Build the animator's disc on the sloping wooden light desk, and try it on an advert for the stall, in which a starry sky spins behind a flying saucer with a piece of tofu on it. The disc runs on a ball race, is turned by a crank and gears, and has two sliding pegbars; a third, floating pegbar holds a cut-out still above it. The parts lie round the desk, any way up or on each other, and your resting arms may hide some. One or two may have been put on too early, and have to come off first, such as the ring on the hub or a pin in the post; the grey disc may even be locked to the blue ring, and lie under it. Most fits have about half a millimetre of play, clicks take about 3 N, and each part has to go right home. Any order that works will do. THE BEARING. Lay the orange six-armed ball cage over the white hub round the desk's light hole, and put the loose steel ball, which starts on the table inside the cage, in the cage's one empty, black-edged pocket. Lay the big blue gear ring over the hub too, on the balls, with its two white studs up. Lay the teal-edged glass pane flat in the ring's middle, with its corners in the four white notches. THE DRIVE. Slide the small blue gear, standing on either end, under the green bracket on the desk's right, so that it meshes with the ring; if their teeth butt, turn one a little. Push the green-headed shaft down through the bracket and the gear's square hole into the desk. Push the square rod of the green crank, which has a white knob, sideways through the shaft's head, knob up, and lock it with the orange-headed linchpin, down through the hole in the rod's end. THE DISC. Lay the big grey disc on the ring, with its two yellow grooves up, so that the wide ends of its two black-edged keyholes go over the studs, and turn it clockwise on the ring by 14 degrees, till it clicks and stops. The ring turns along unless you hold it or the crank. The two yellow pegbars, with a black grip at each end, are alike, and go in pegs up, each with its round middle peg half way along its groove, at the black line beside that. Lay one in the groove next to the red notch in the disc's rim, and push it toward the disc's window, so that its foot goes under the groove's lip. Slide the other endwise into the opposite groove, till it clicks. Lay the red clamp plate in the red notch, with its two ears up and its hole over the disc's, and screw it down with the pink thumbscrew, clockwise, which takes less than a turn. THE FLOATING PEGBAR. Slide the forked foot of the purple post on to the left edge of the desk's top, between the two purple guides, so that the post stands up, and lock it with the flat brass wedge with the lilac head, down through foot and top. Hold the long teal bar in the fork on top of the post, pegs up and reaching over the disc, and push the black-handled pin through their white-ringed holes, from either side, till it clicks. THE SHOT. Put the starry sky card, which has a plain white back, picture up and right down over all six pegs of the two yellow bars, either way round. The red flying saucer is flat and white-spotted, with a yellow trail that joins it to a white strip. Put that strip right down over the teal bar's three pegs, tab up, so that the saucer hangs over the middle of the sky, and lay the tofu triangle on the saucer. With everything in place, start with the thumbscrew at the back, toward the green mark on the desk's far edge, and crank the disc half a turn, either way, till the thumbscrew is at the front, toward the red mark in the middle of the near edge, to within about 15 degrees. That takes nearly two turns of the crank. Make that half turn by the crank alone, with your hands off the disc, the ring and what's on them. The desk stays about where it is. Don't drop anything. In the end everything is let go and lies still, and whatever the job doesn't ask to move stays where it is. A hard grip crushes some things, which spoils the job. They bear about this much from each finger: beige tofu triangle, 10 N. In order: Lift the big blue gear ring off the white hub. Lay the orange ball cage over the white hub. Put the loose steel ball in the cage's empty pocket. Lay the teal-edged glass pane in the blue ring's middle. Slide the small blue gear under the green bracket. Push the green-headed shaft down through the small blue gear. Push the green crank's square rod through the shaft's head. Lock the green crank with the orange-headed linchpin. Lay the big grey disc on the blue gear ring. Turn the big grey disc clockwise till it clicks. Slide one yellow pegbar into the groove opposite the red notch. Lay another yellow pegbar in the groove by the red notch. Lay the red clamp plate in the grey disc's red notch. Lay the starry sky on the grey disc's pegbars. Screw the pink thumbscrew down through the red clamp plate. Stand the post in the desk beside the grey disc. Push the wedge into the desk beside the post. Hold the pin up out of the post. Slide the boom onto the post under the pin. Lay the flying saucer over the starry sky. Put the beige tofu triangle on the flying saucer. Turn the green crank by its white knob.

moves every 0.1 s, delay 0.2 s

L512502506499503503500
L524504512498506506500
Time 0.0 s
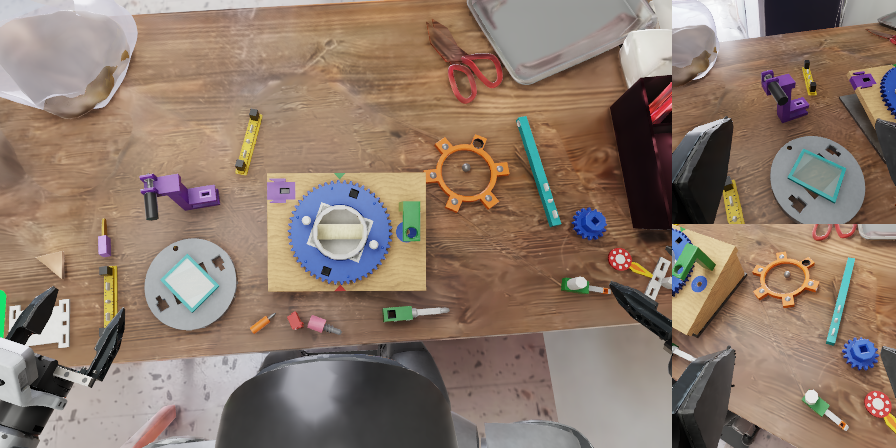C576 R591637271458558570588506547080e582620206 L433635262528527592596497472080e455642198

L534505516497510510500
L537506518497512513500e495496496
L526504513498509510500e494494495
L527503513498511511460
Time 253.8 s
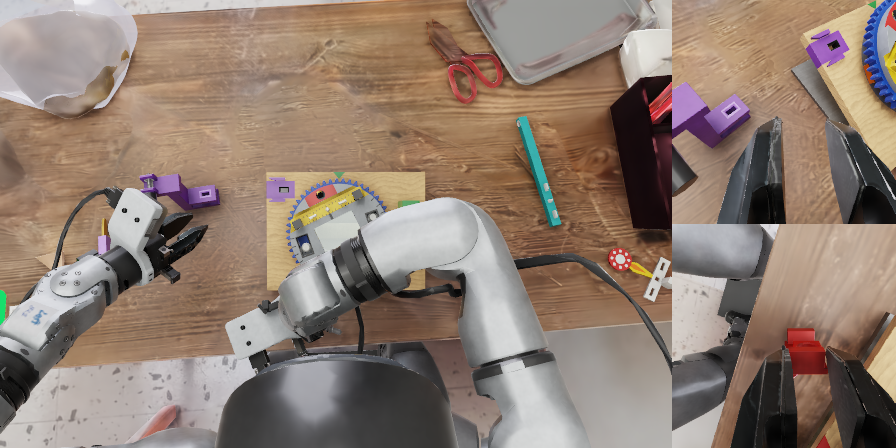C576 R488671258480598496459495591019e530603273 L459652289553560560580490441023e426595225

R502460513501497512490 L509490501510511508500
R498473507501497509490 L506492501508507506500
R498476514502497513490 L506492501509509507540
R500474522503496517490 L507491501511511508540
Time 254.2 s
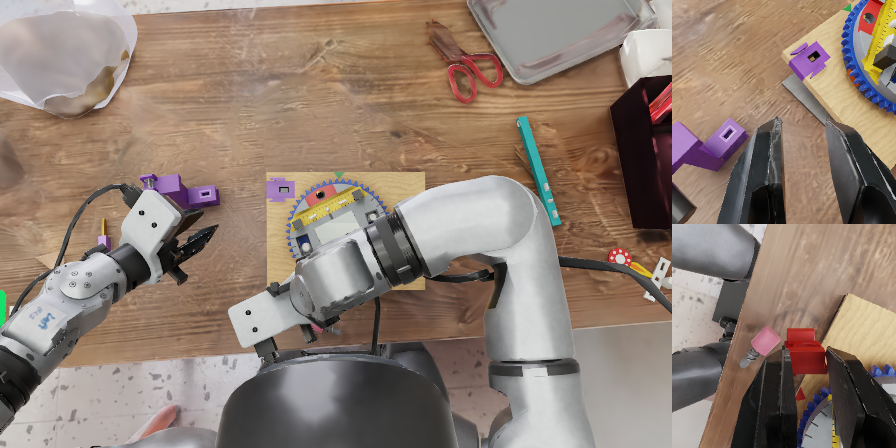C576 R490659263470595497459490591019e539595275 L463649289554559560573502431023e427593225

R499476522504497516490 L505493500509510508525
R499479522505494517490 L506491500510511508506
R500478527505494520490e541507489 L507490500512513510500
R504478538507495523490e546512485 L508490500514516511500
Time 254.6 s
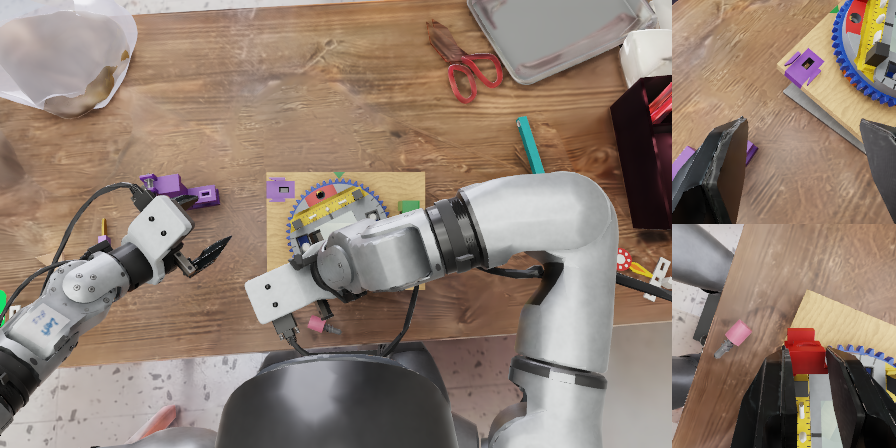C576 R491652268455589495458483589019e552593273 L464647289556558559564515425063e427593225

R502478539507493524490 L508490500515516512500
R502480541508493523490 L507490500515516512500
R504483542508494522490 L506491500515516512500
R505487538507496518490 L505491501515516512500
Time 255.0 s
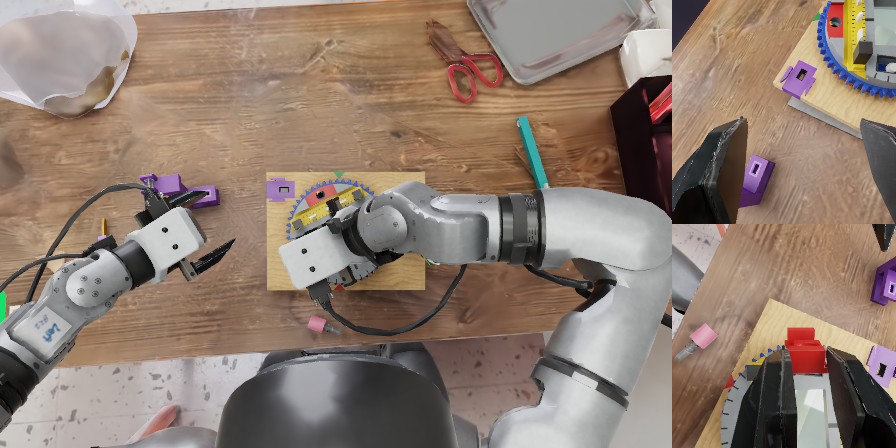C576 R493647281433574495461469587019e564598269 L467644288560556557545535418063e427592225

R505489536507497514490 L505491501515516512500
R505492533506498510490 L505492501515516512500
R504495529504498507490 L505492500515516512500
R504496520503500504490 L505493501515515512500
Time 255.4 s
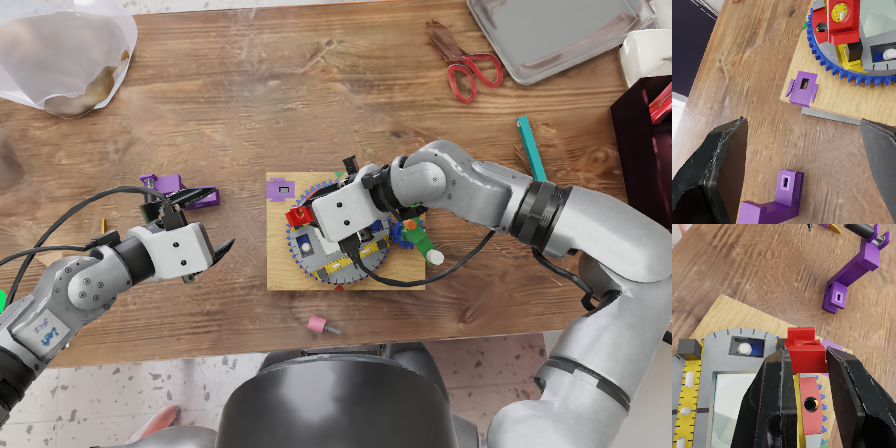C576 R494646292421561495464459584019e567603267 L469642289563555555523554419063e427592225

R503495512503501502490 L506493501515515511500
R502495506 L506493501515515511500
R501495505 L505492501515516511500
R501495505 L505493501515516512500
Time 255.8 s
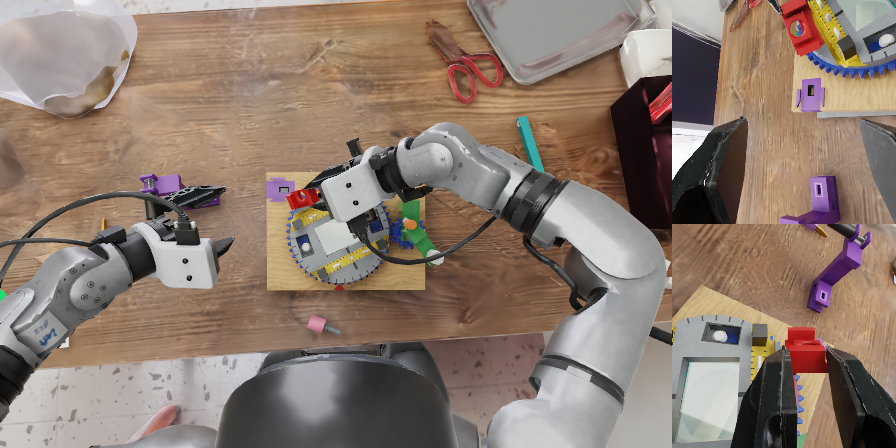C576 R495646296419558495464457583019e566605268 L471640288565555552500569427063e427593225

R501495505 L505493501514515512500
R501496504 L505494501514515512500
R501497503 L505494502514515511500
R500498502 L505494502515515511500
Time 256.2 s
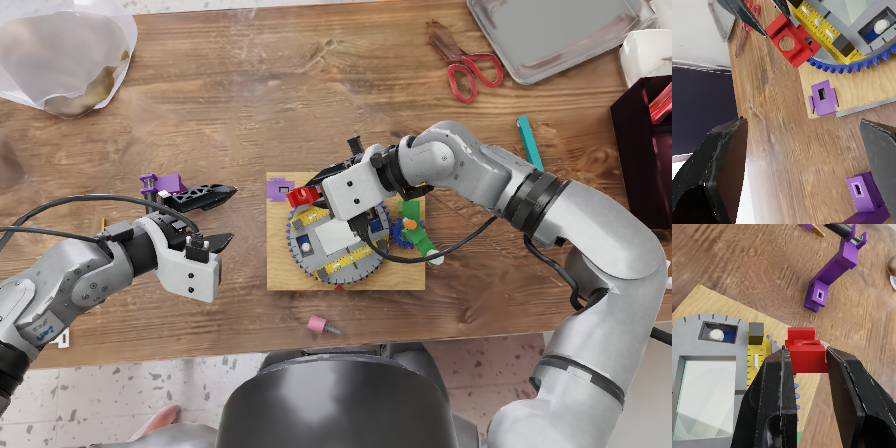C576 R495645297419558496465456583019e566605268 L473638288567556549477578442063e426595226

L505494502515515512500
L505495502515515512500
L505495502514515512500e499516505
L505496502514515512500e499517507
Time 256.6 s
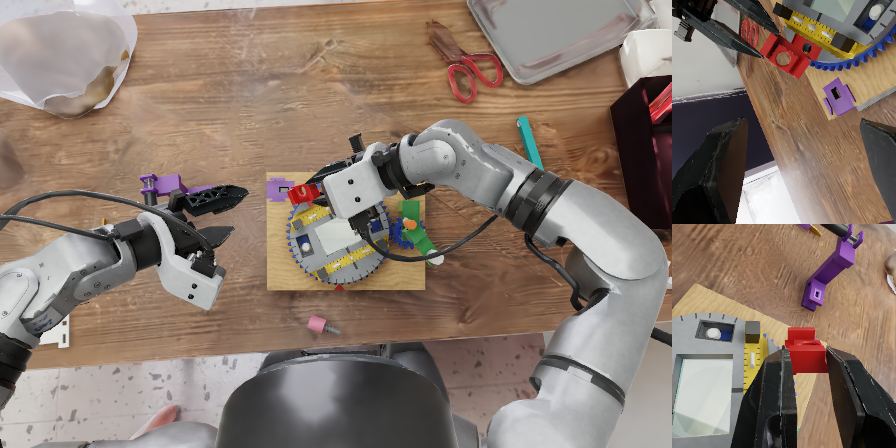C576 R495645297419558497465455583019e566605268 L475636289568557545457582462063e426599228

L506494504515515511500
L506494505516515512500
L507498503514514511500
L507500503512512510500
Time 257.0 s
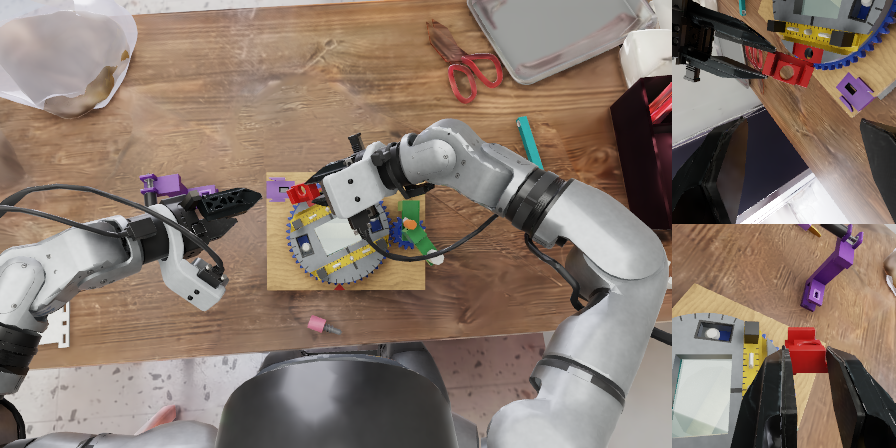C576 R495645297419558497465455582019e566605268 L478636289569559541441579486063e426604231

L507501504510510508500
L510505507507507506500
L511508507505504504500
L511508507503502502500
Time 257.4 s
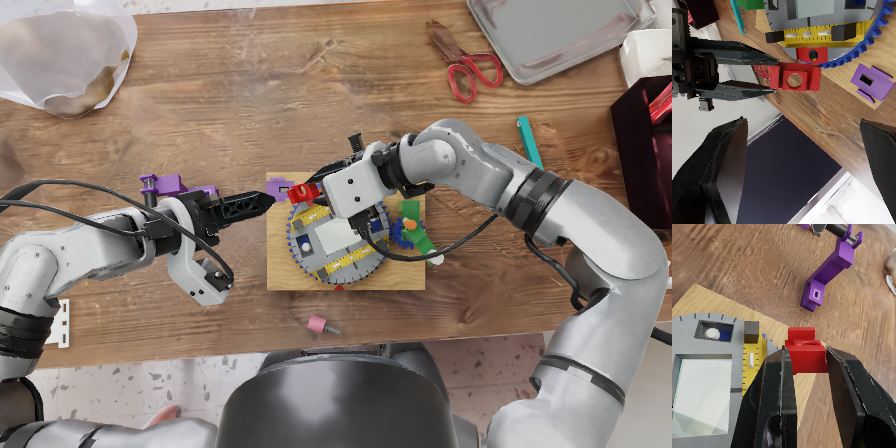C576 R495645297419558497465455582019e566605268 L481636290568561540432573504063e427608234

L508505506502501502500
L508503505
L506503505
L505503505
